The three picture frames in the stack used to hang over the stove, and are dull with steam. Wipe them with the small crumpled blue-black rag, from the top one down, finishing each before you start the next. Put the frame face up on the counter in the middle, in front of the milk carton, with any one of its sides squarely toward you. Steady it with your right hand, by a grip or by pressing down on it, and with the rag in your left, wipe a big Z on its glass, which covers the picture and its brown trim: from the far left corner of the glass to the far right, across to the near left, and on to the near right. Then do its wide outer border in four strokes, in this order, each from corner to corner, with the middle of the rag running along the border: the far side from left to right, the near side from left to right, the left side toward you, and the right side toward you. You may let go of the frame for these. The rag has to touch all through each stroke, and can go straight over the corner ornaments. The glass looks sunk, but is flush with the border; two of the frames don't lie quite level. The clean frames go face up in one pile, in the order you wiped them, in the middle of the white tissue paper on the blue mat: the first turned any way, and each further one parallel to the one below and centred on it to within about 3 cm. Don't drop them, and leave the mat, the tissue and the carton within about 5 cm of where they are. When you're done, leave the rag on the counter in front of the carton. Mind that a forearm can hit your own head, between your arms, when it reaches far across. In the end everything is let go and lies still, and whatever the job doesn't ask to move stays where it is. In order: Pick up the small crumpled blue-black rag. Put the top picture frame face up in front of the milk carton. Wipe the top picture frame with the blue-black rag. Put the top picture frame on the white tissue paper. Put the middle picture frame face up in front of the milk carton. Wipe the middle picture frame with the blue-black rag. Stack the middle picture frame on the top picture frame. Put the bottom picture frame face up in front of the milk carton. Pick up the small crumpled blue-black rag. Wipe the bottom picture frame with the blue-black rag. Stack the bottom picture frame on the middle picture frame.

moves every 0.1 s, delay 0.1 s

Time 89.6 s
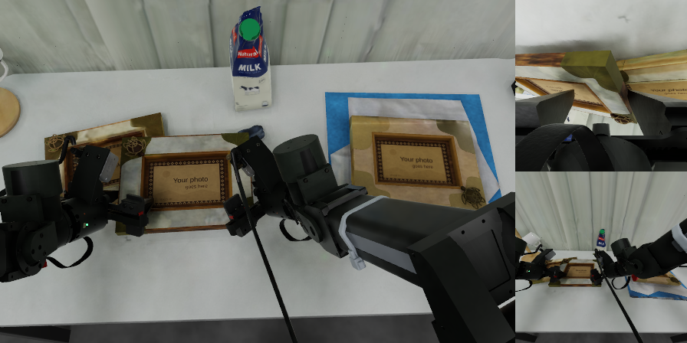C564 R491662319440570538428473436066 L449659316537575555408524530067

R494473481502496511500 L568485483502518487500
R495474482502496511500 L568485483502519487500
R495474483502497511500 L568485483501519487500
R495475484502497511500 L568485482501519487500
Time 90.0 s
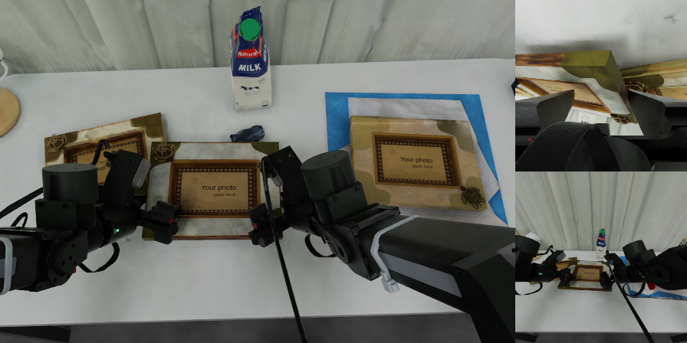C564 R504662313448573543419473448067 L462659313541575552410524536067

R495475485503497511500 L568485481501519487500
R494478486503496511500 L566488481500518487500
R492481489503496511500 L564491482500518487500
R486488491504493512500 L558497483501517487500
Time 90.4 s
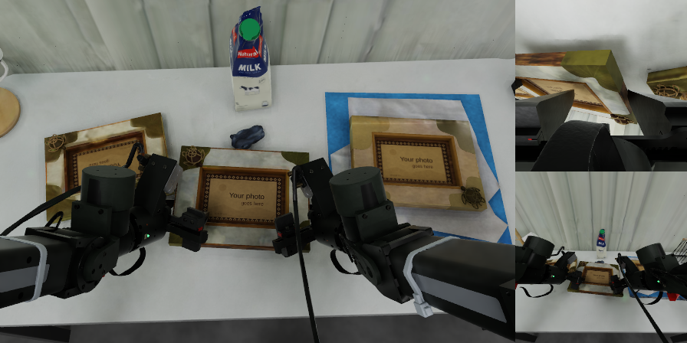C564 R515663309455576547413473459067 L473659310543576549412524541067

R482492493505490512500 L553501485501516487500
R475496496506488513500 L547505486501515487500
R472499497506487513500 L543507487501514487500
R468494498506486513500 L539501489502514487500
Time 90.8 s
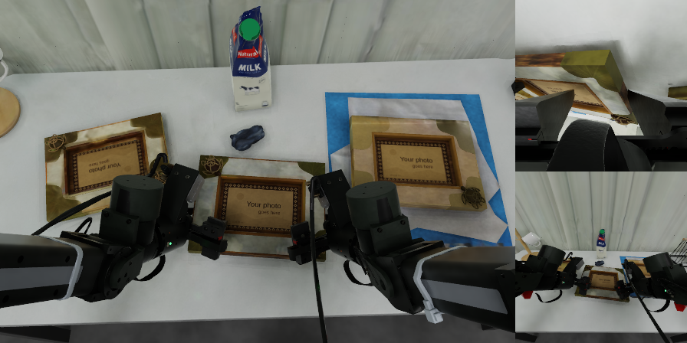C564 R519668308457576548411474462067 L478666309544576548413524542067

R466487498506486513500 L537494489502514487500
R465484497505485513500 L535491489501514487500
R465485496505485513500 L535491488501514487500
R465487494503486512500 L534493486500514488500
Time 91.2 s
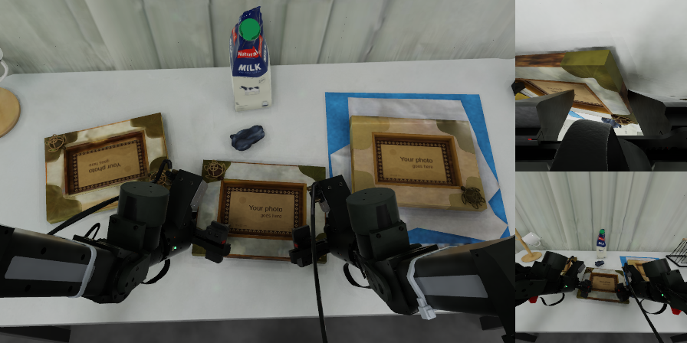C564 R520672308457576549411474462067 L478669309544575548413524542067

R466488492502486512500 L533494485499514488500
R467490490501486512500 L533494484498514488500
R468492488500486511500 L533495483497513488500
R476493491500490508500 L525494488499510491500
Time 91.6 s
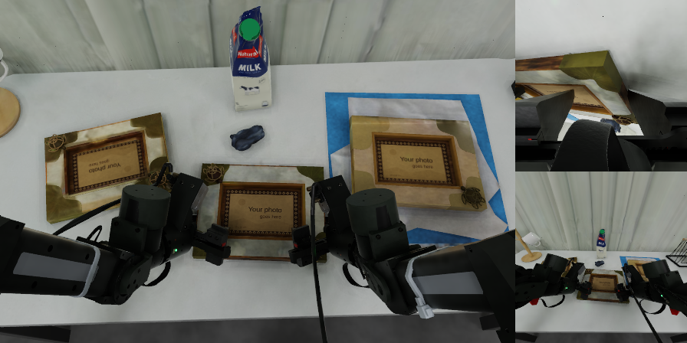C564 R520672309457575550411474462067 L478671308544576548412524541067

R485494495501493504500 L518494494500507494500
R496497497501497501500 L506497497501503498500
R508499499501500498500 L495499501501500501500
R512497499 L491497501
R515495499 L488495501
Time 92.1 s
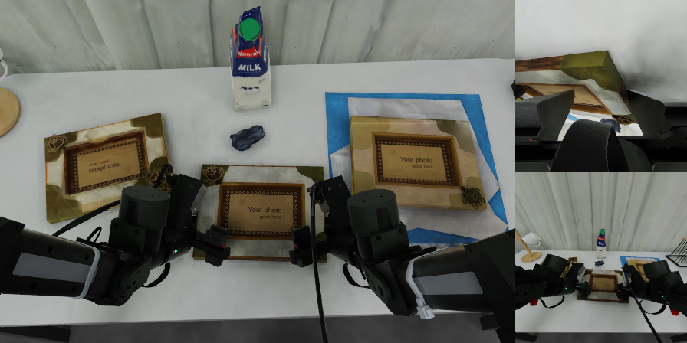C564 R521672308457575550411475461066 L477671308543576548412524541066

R511488498501500498490 L493486506501503501500
R506481497502499499490 L500478510502506501500
R502484494506497499483 L509481520503511502500
R500490490509495499488 L512490525503514504500
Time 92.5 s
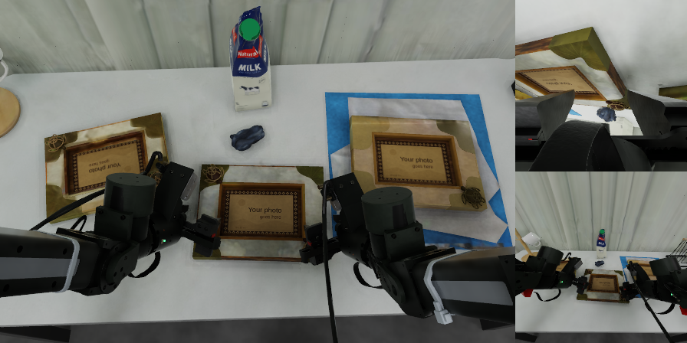C564 R524667308458574553411477461052 L475664314544575548414521546066

R499494489511495499487 L513497527503515505500
R497491493513494499492 L513500526503515505500
R497492494514495500488 L513500527503516504500
R497494493514495500492 L513500527503516504500
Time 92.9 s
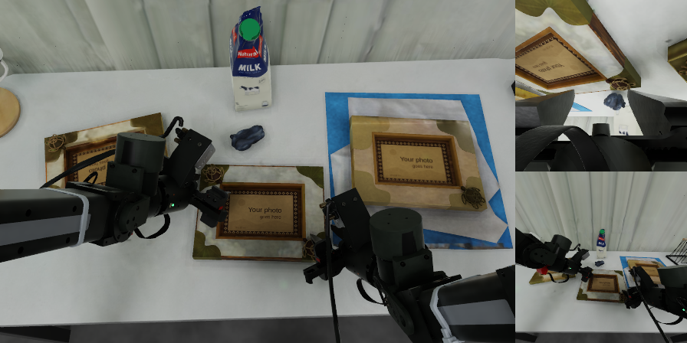C564 R524667303455567559413483453036 L480662326548576544422514561066

R497495492514495499485 L513499527503516504500
R497493493514494499489 L514500527503516504500
R498494497510496499494 L509501514501511503500
R499494497509497500488 L508502511501510503500
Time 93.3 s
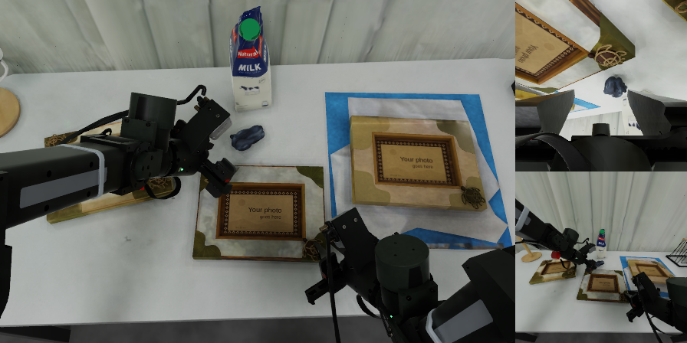C564 R524667300452560564416489447022 L483661336551576540432508573066

R498495495508497500489 L509502514501510502500
R498496493508496500494 L510501516502510502500
R498495497506497500500 L506502507500507501500
R499496497505497500488 L505503505500506501500
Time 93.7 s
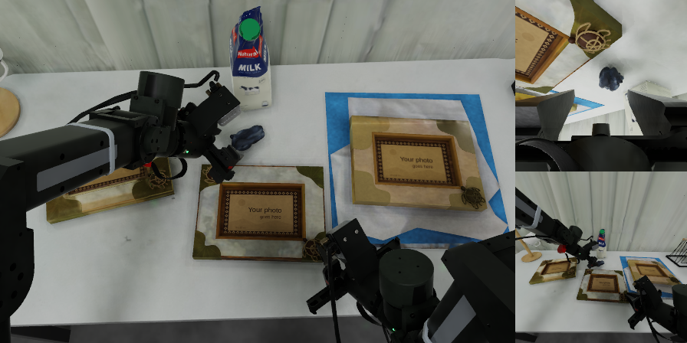C564 R523667298450554568417494444012 L486661342552577537439504579066

R499496497505498500489 L506503507500506501500
R499497496504498499500 L506502507500506501500
R499496497504498499500 L505502505500506500500
R500497497504498499500 L505503504500505500500
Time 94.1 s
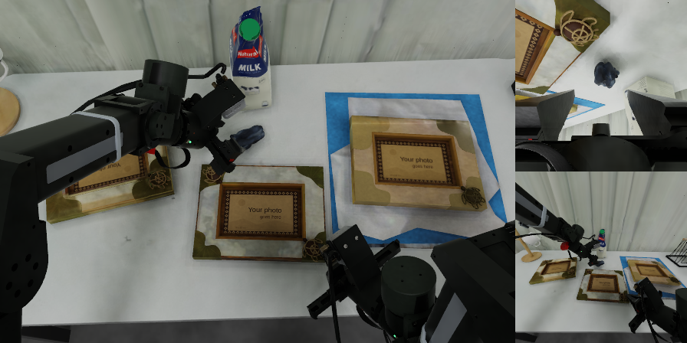C564 R523666298449551569418496442000 L487660346552578534443502582066

R500498497504499500500 L505503504500505500500
R499497497504498500500 L505502504500505500500
R499496498503498500500 L505502503500504500500
R499497498 L503503501
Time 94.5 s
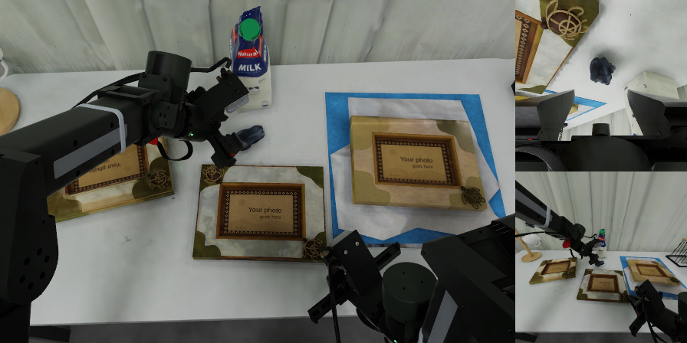C564 R523666297448549570419499441000 L488660349553578533447500585066

R500498498 L502504499
R500498499 L502504498
R500498499 L502504498
R500498499 L502503498
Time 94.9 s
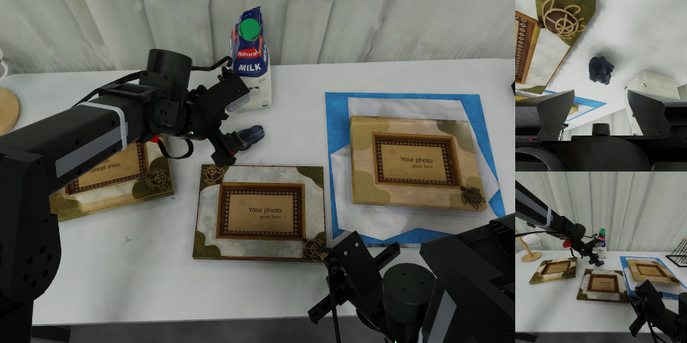C564 R523666297448549570420499441000 L488660349553578533448500585066

R500498499 L502502499
R500498500
hold
hold
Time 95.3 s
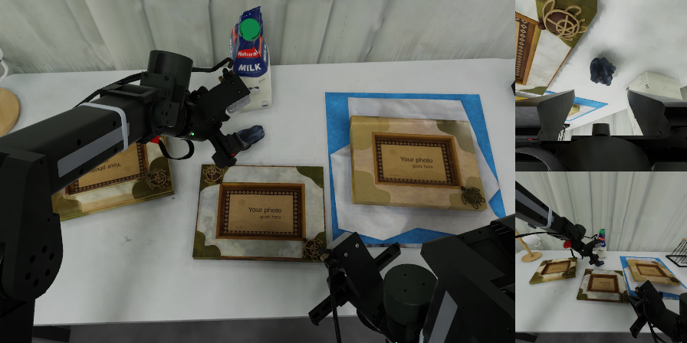C564 R523666296447548570420499440000 L488661349554578532448501586066

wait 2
L505510501
L509519502
L511522502
L510517504
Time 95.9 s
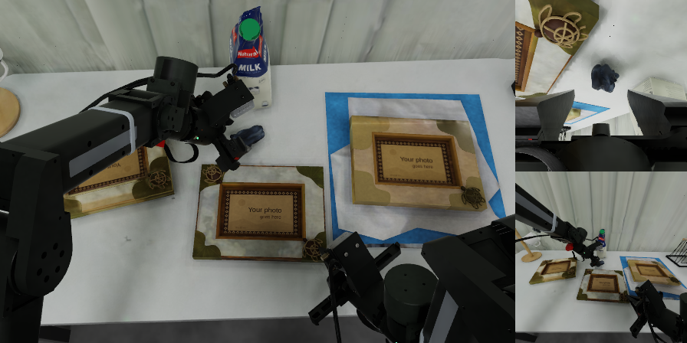C564 R523666296447548570420499440000 L491667348554578530450502586066

L508512507
L507513508
L504509505500499500460
L501503503500499501460
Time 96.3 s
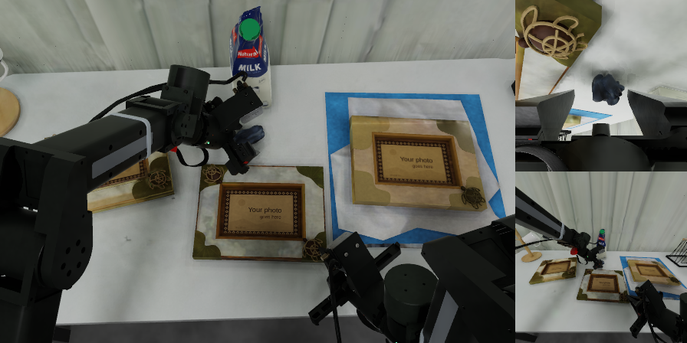C564 R523666296447548570420499440000 L494671350555578531450501586060

L499499502500499501460
L499500501500499501466
L499501501500499501471
L499501501500499500472
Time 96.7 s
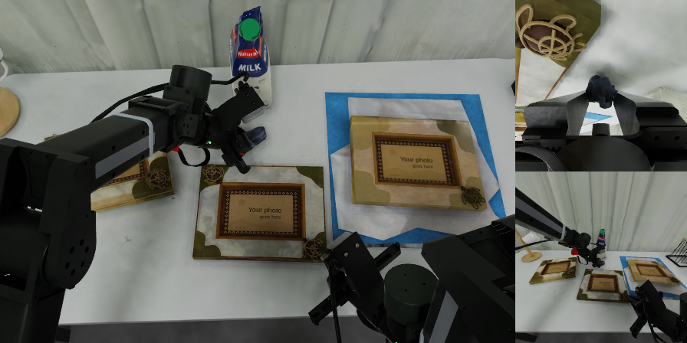C564 R523666296447548570420499440000 L494671350555578530450502586029

L499500501500499500473
hold
R498499500501501500500 L499486500
R496499500 L499472499
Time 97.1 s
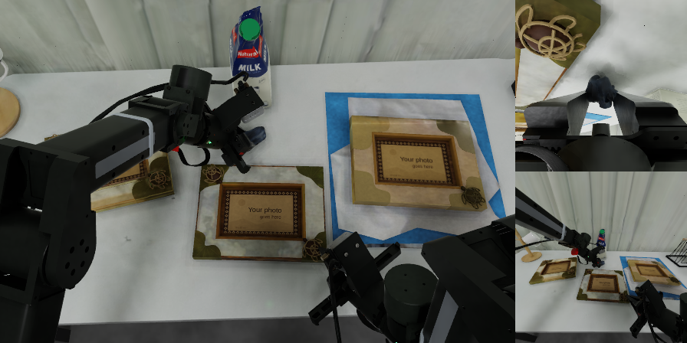C564 R522665296447548570420500440000 L493671350554578530449502586028

R497502500501502500500 L494470488501505500490
R499506500 L490477478501510500490
R500507501 L486491467500514500490
R501507501 L484496465500515499490
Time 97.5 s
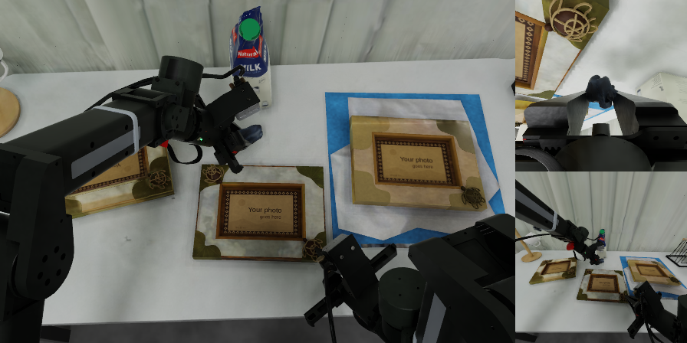C564 R521666296448547571420501440000 L490663343556579526457501590028

R501507500 L484495466501516498490
R501507499 L487494468501516498490
R501505500 L493495478501511498490
R502508498498501499500 L495499482501509499490
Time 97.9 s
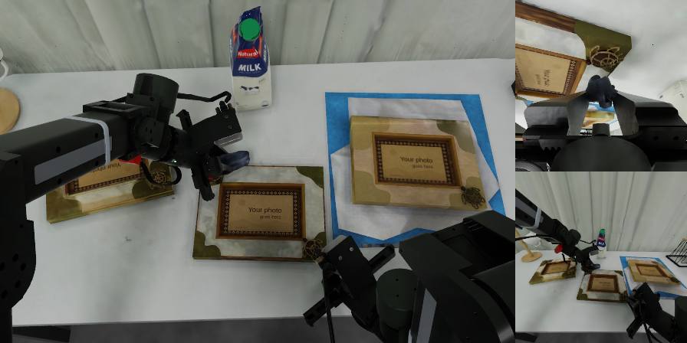C564 R521668296448547571420501440000 L485663333560578517470502595028

R502510497497502499500 L495503483501508499490
R503512497497502499500 L494503483500508498490
R502509497 L496500489500506498490
R503509496496501499500 L499501495500503498490
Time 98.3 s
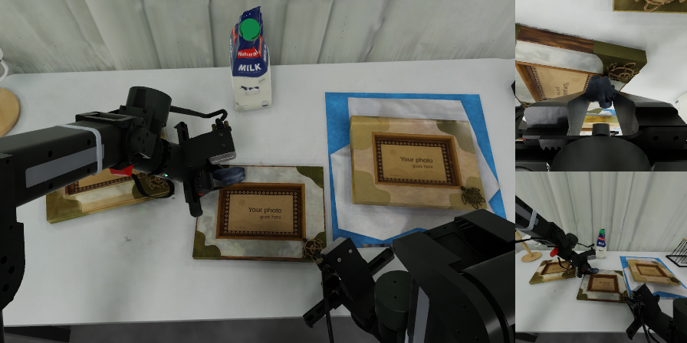C564 R521670296448547571419501441000 L482665327561579512478502598028

R504511495495501498500 L501503497
R504513494494501498500 L501505497
R504513493494502498500 L500506497499501499490
R504513493494502498500 L499505497499501500490
